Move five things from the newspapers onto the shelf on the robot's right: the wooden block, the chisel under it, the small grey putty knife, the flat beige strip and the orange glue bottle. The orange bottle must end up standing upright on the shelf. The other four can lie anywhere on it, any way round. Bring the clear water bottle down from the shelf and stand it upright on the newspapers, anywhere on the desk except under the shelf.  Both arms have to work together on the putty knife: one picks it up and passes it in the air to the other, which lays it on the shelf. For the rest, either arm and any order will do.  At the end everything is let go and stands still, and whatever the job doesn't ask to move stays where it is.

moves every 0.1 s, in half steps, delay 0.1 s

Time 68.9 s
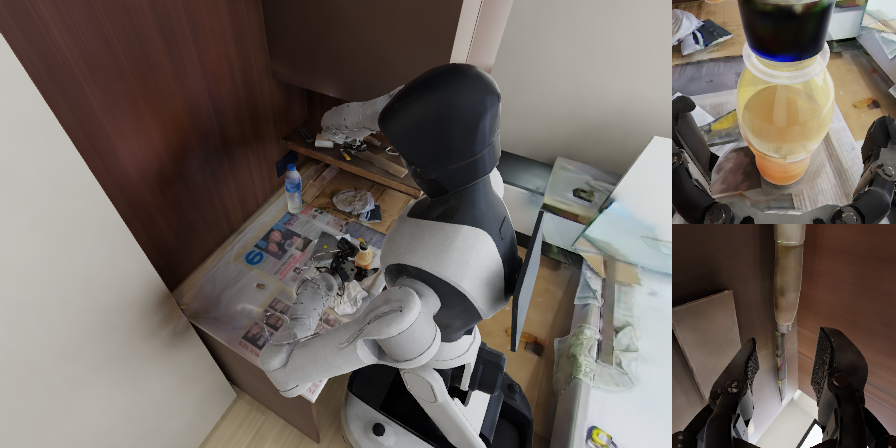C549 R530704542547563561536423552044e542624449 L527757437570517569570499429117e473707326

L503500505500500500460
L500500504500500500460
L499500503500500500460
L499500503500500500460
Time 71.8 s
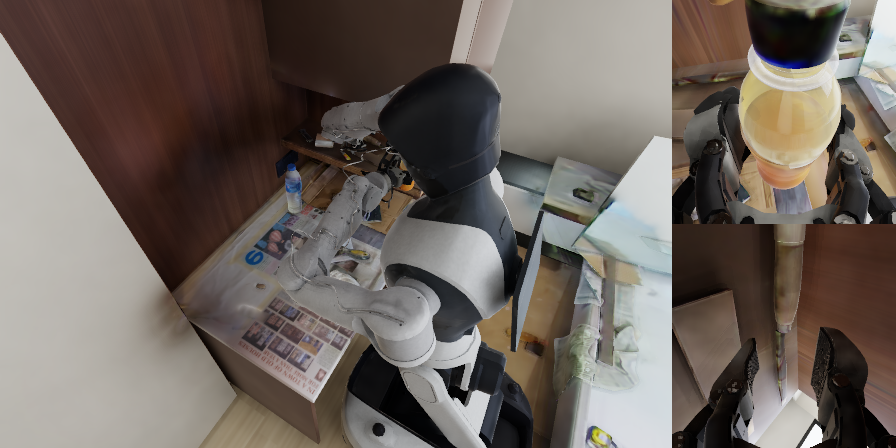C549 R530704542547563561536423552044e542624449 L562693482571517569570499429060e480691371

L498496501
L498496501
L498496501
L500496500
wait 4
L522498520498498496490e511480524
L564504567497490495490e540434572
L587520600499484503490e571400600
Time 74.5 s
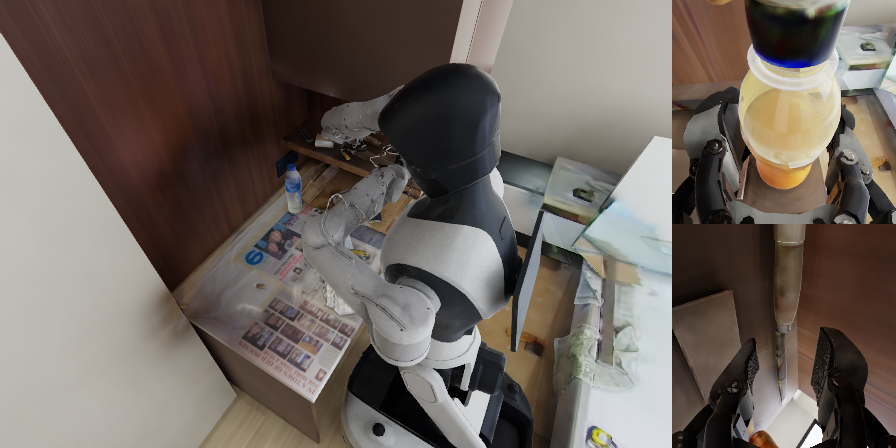C549 R530704542547563561536423552044e542624449 L575697499562518576578498437060e492675387

L501504502502502499532
L500502500502500499532
L498502501500500500525
L499504498500500500507
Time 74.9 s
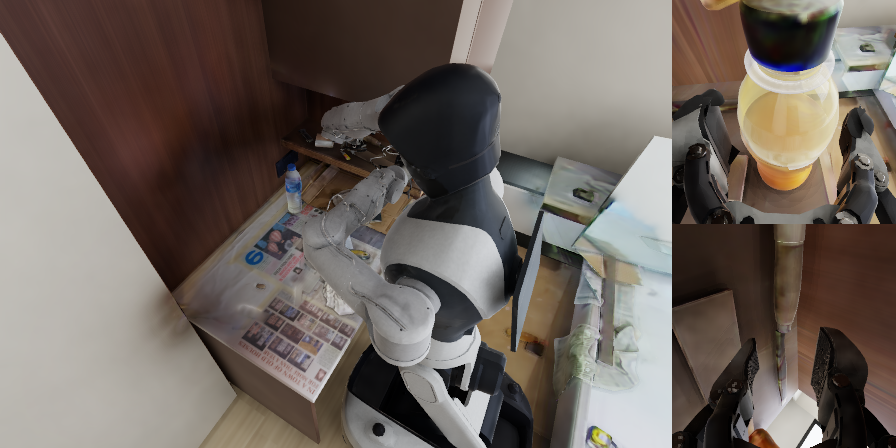C549 R530704542547563561536423552044e542624449 L576697499563517576577498437087e492676387

hold
hold
hold
L491492491
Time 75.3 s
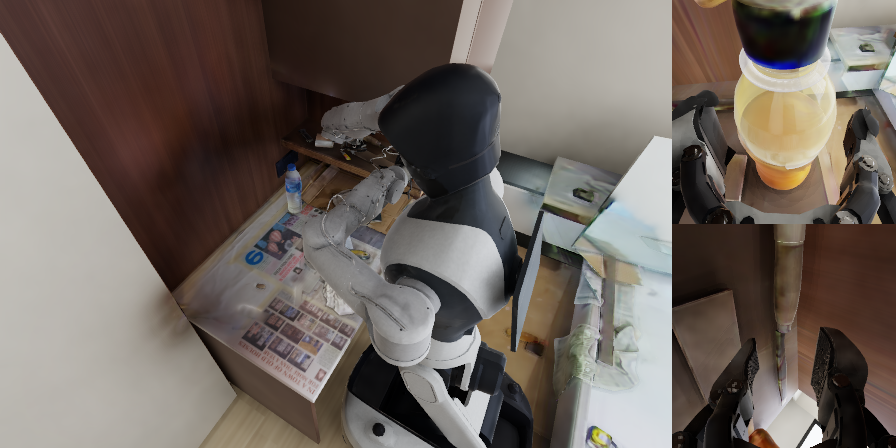C549 R530704542547563561536423552044e542624449 L576698499563517576577498437091e491675386

L485484481
L472468465
L463456454
L461452453
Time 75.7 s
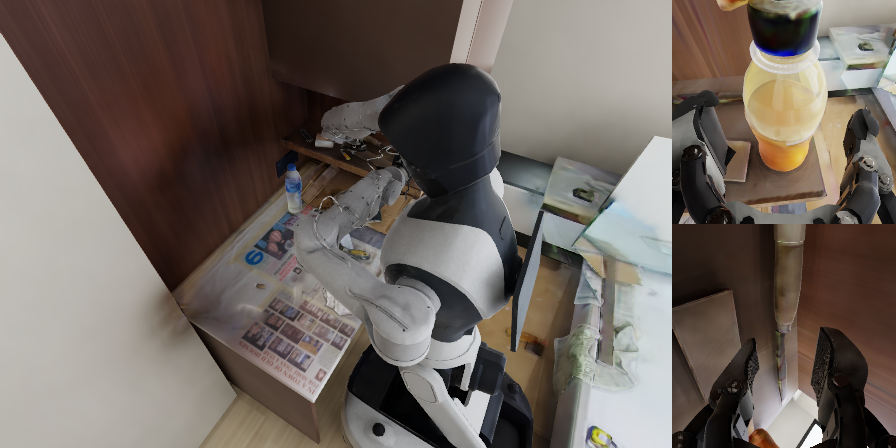C549 R530704542547563561536423552044e542624449 L572694494562517576578498437091e486674383

L465454453
L480472472
L495486491
L502496499
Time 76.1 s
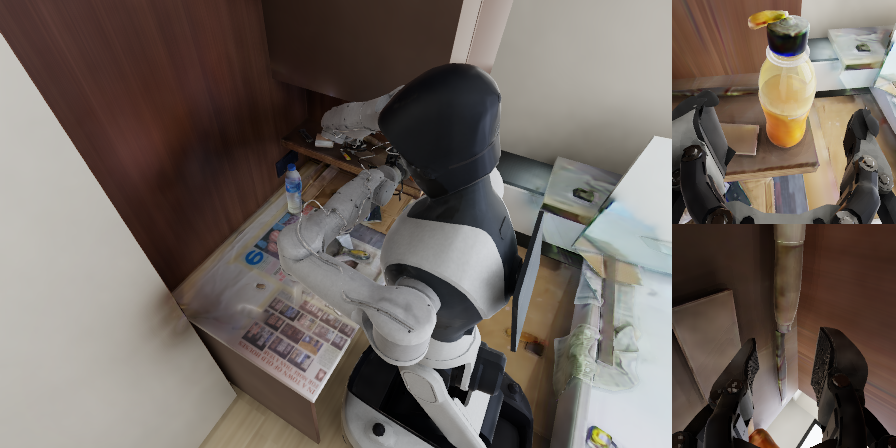C549 R530704542547563561536423552044e542624449 L566688487562517576578499437091e479671376

Le500508500
hold
hold
hold
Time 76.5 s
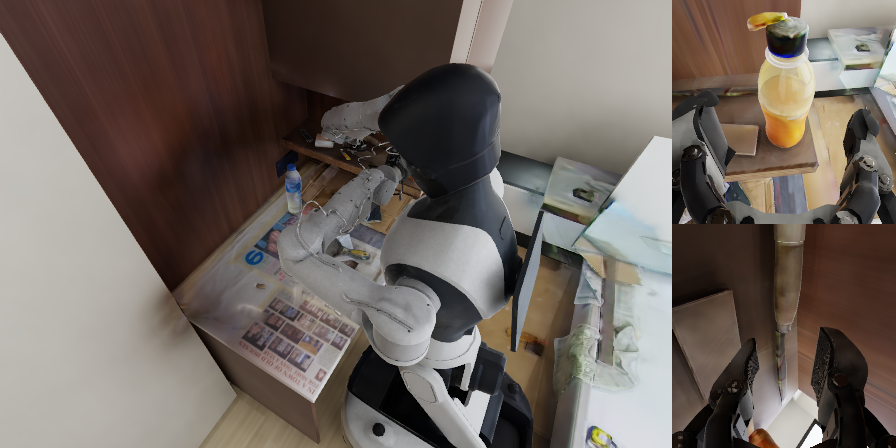C549 R530704542547563561536423552044e542624449 L566687487562517576578499437091e479671376

hold
hold
hold
hold
hold
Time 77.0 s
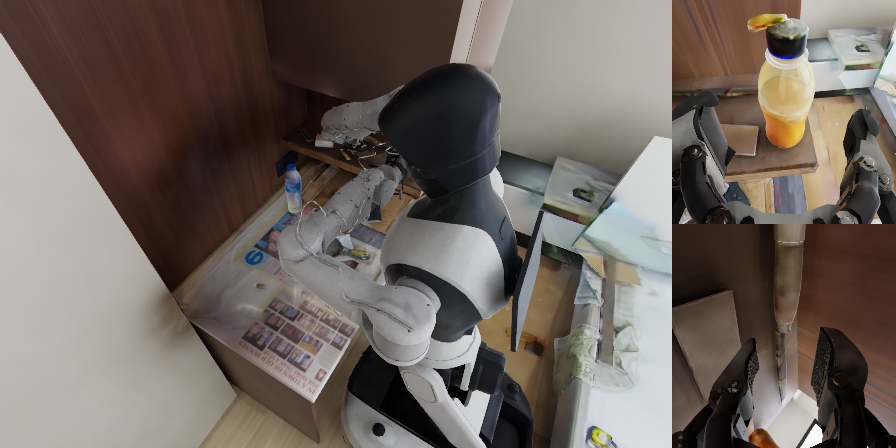C549 R530704542547563561536423552044e542624449 L566687487562517576578498437091e479671376

hold
hold
hold
hold
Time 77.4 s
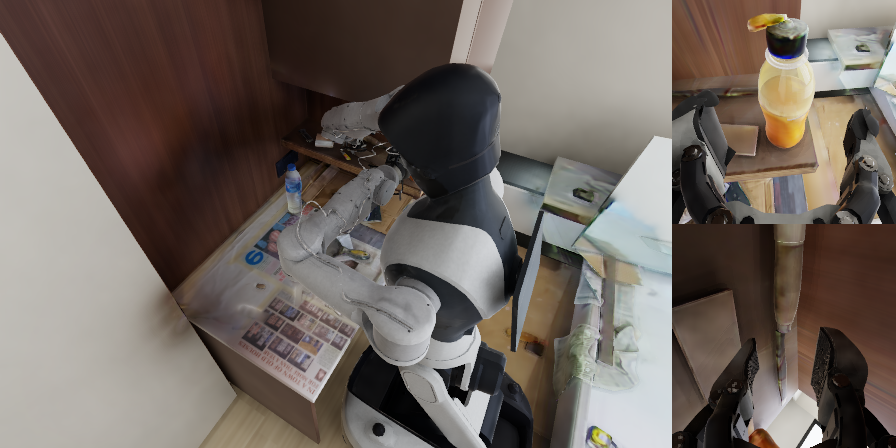C549 R530704542547563561536423552044e542624449 L566687487562517576578498437091e479672376

hold
hold
hold
hold
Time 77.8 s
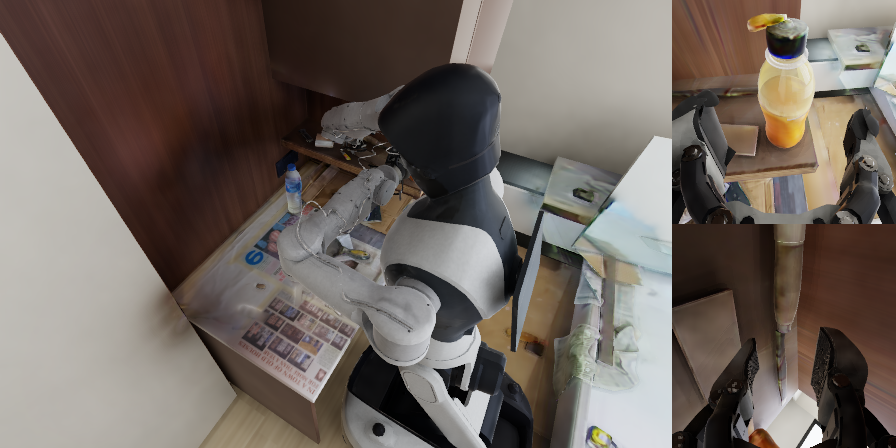C549 R530704542547563561536423552044e542624449 L566687487562517576578498437091e479672376

done
